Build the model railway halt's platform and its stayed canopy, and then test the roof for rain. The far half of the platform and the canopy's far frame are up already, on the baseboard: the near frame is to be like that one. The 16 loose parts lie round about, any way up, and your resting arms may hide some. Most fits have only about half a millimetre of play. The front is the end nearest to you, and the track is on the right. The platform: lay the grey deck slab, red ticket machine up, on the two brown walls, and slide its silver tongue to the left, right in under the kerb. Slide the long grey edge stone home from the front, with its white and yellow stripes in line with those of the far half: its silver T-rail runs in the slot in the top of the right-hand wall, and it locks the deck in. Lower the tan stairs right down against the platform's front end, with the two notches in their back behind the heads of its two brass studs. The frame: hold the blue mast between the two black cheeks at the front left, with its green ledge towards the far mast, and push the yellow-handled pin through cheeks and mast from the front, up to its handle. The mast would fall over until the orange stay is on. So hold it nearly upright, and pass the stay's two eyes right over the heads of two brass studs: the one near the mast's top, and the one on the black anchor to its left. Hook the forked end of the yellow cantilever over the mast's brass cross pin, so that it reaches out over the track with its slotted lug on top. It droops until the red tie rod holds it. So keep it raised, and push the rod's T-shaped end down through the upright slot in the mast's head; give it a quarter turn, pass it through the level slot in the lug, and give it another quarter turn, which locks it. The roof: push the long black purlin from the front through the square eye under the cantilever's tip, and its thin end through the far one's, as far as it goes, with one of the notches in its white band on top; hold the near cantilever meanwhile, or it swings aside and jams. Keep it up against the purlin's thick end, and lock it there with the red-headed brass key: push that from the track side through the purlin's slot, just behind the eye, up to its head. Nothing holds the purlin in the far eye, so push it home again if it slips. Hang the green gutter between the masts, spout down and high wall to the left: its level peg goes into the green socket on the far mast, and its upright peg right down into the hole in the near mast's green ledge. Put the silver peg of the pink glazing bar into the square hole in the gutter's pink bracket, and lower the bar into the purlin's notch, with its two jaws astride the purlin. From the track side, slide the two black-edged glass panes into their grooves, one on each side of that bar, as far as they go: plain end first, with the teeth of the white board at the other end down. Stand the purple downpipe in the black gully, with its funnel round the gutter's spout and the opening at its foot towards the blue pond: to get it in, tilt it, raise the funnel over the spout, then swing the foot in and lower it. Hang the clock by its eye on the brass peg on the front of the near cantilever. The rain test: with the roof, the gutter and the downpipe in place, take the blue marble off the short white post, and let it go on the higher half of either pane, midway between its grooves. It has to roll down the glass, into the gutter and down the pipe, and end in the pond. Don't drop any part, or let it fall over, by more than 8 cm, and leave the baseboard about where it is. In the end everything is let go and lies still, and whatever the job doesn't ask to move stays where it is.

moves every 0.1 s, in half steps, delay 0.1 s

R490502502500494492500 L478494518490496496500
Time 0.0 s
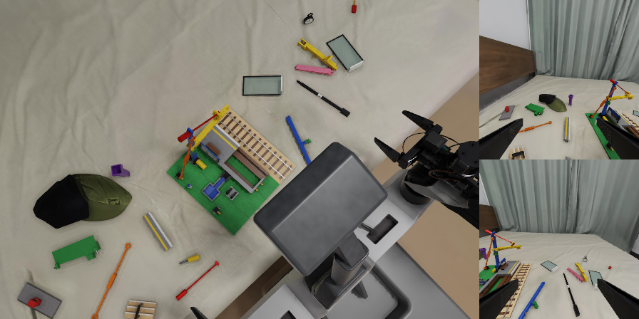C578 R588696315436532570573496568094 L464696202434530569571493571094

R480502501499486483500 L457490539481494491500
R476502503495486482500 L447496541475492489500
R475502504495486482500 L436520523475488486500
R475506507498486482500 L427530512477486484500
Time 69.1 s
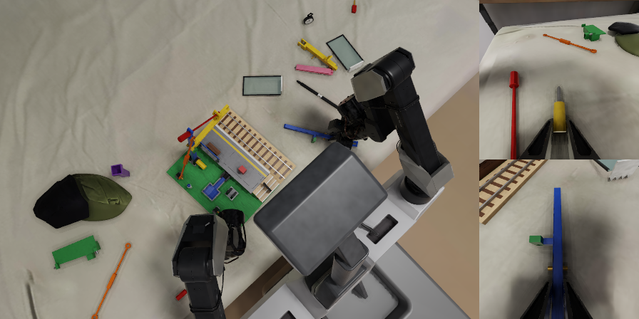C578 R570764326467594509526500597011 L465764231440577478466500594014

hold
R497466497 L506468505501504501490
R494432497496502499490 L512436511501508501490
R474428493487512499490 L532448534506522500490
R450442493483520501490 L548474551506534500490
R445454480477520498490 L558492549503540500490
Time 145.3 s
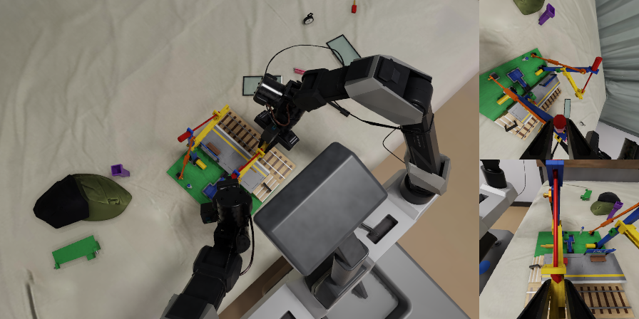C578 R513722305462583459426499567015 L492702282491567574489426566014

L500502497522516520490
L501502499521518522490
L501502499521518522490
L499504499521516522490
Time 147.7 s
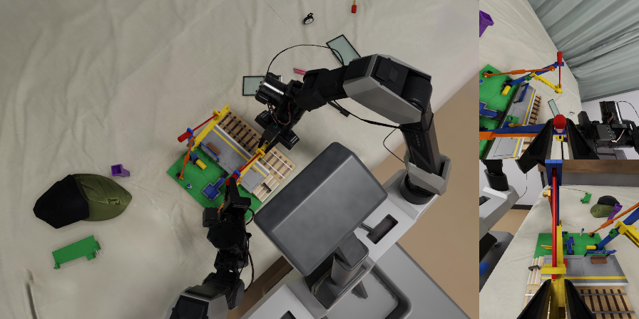C578 R513723305460580456426499567015 L492702282493539592534415539014

hold
R501500499501500499514 L500500500500500500520
R501500499501500499514 L500500500500500500520
R500498500500500500511 L500498500501500499515
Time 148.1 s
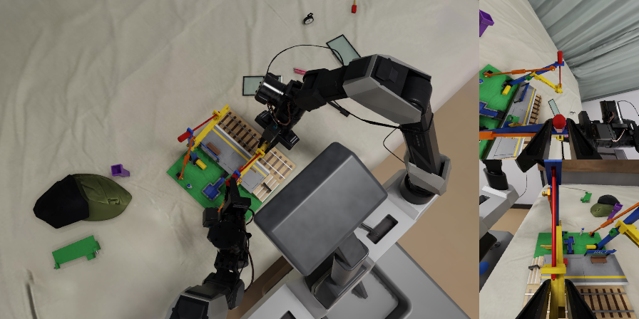C578 R513724305460581457426499567026 L492702282493540592534415539031

hold
hold
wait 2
R512476511 L501488474
R523452526 L503478449
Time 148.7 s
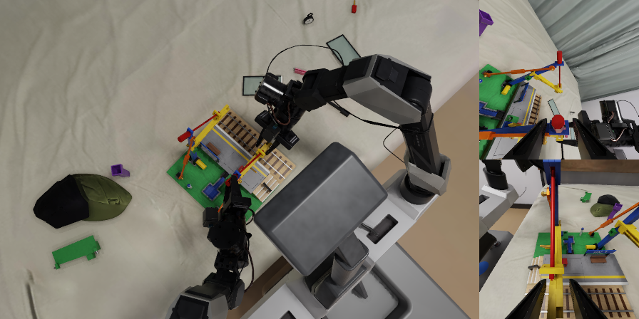C578 R514723305462581456425501566027 L493702280494540592535415539032

R514456526 L503478457
R522472533504512498500 L506472478499510507500
R540486533504518490500 L509470487495518514500
R554506538502524483500 L506462500495522517500
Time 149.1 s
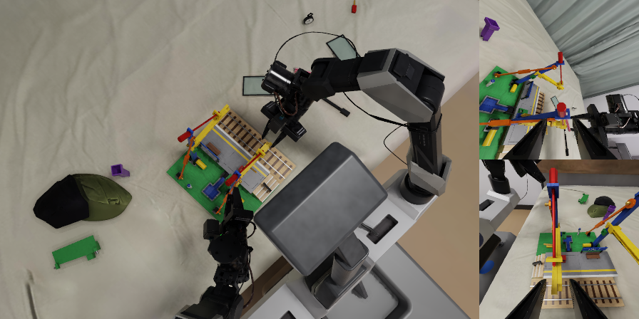C578 R517717310461582458428501569027 L494700274496543590540418540032

R552518538503528481500 L503464511495524520500
R553528537503532479500 L502472515494524522500
R549530536503532481500 L502478515494522522500
R547528537505530483500 L501480517493522520500
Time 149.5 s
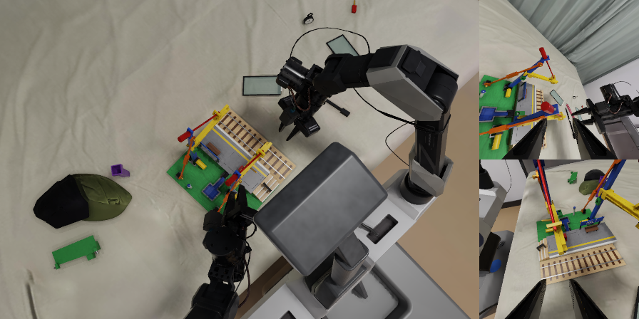C578 R530722317468589467446512584027 L497694276508548587561429534032

R549528538506530481500 L504484517491524522500
R549530538505530480500 L502486518491524522500
R547532537503530481500 L504490517491524522500
R547532537503530481500 L504492517491524522500
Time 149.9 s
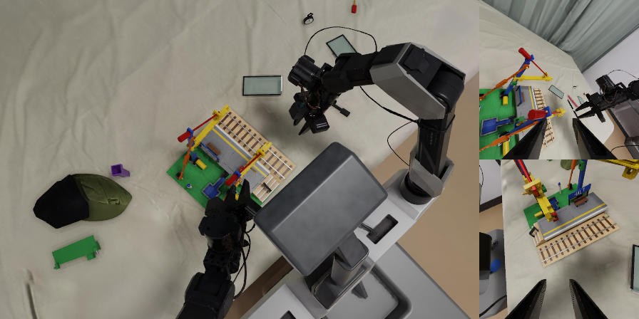C578 R540728323476594474467517593027 L498691279515555582577442525032

R550532537505530480500 L505498515490524523500
R549532538505532480505 L505500518490524523500
R550534537505532480505 L505502518490524523500
R550536537505530480500 L508506518488526522500
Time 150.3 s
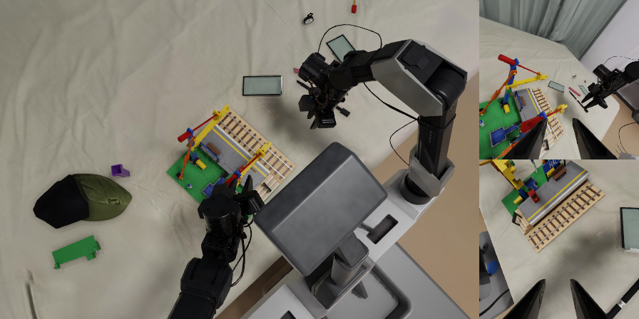C578 R549733328484597480488518598031 L500691281519563576588455514032

R550536537503530479500 L509508516490526520500
R550536537503530479500 L508510518491524522500
R551536536503530479500 L507514517490524523500
R553534534503530479500 L508516515487524523500
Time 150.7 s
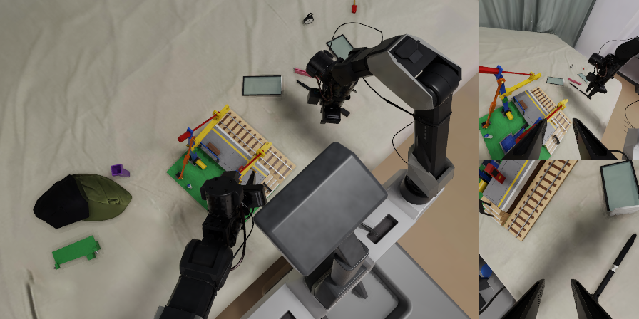C578 R561740335497599484514516598032 L502692284522572566596473497032

R551534536505530480500 L509518516487524523500
R553536537503532479500 L511520518490526523500
R554536535503532479500 L512522516490526523500
R554536535503530479500 L511524515488526522500
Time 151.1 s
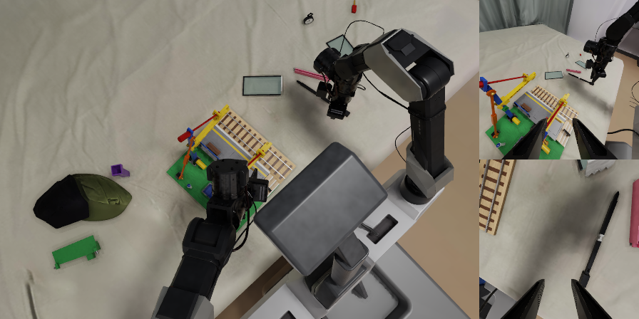C578 R571746341509598485537510592032 L503695287521580557597488481032

R553536534503530479500 L512524516488526522500
R554536533502530477500 L512528516489526525500
R555536531500530479500 L515532516489526525500
R535524518499518486500 L515534516488526522500
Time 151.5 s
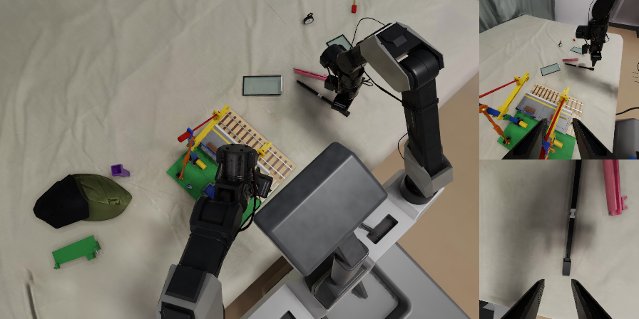C578 R581752348520597485556501583032 L504699290517586547593502463032

R516510506500506494500 L512536516488526522500
L511538515487526523500
L514540515487526523500
L514540515488526522500
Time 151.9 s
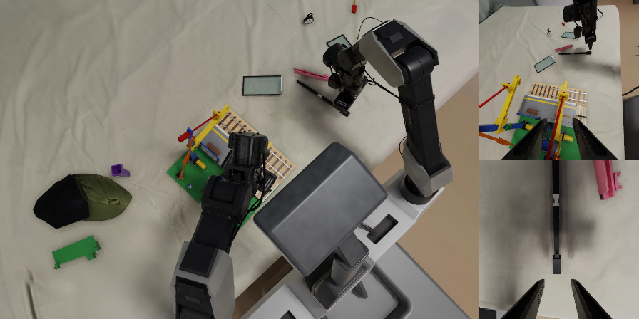C578 R583754348523596483558501581032 L506704293510592538583513446032

L512536514491522519500
L510530509492516515500
L507526507494514513500
L506520505496512510500
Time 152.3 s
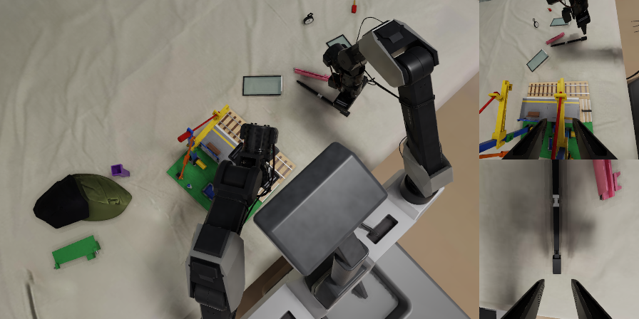C578 R583754348523596483558501581032 L507709295505594533574518436032

L506518505495510509500
L504516504495508509500
L505518507496510510500
L506518503496510507500
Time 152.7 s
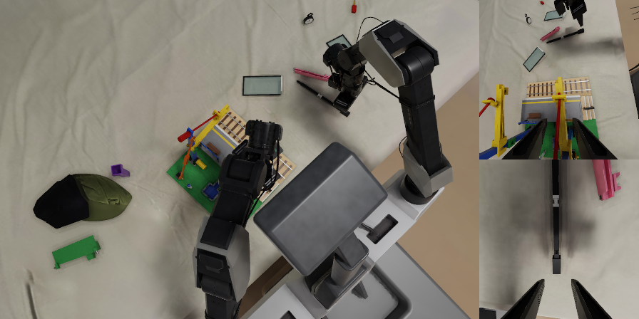C578 R583754348523596483558500581032 L508713296501595530567521429032

L504510501
L503504500
hold
hold
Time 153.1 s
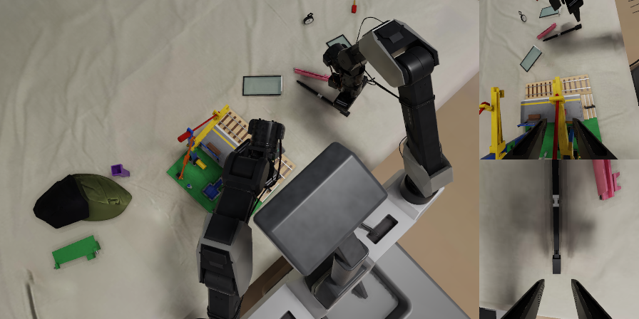C578 R583754348523596483558500581032 L508714296501596529566521428032

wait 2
R501520496 L497520506
R504536493 L496536510
R504536493499500501500 L497538506
R505532491 L493534505
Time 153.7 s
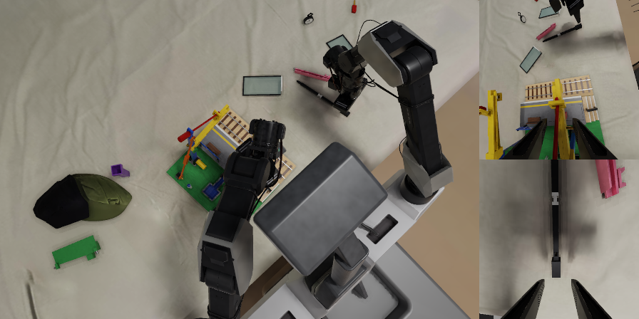C578 R584756348522596484558500581032 L509717298500595530565522427032

R504526496 L493528507
R503522497 L493526507
R501516499 L495522503
R501516499 L496518502
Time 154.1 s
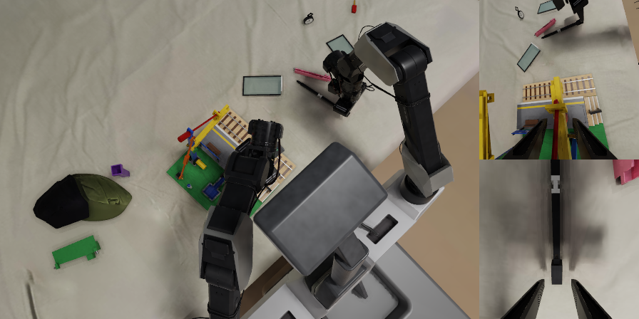C578 R585761347523596483558500581032 L509722299500596529565522427032

R501516499 L495516503
R503518497 L496518504
R503518497 L495518503
R503512500500500500468 L497512500499500501488
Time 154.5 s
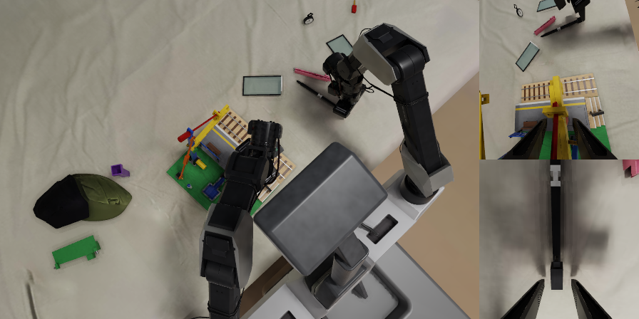C578 R585763347522596484558500581032 L509725300500596529565522427032

R500506500500500500468 L497506500500502500488
R499504501501500501483 L497502500500502500493
R499504501500500503488 L496502499
R499504501500500503488
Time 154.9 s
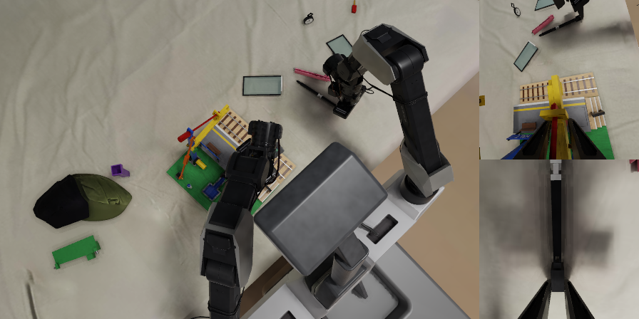C578 R586764346522596483558500581014 L509726300500596529564522427021

R499504501500502500488
R499504501
hold
hold
